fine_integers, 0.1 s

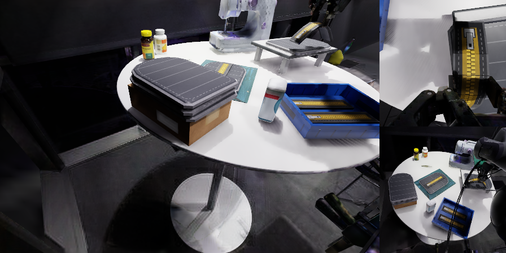R 634 -220 176, 1 -4 -100, 97 -25 2, 43. Camera 289 508 273, 64 -44 -63, -54 -84 4
63437,-21967,17586,24534,19040,-263,4330

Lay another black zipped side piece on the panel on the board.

67288,-25079,17233,24089,20223,-42,286
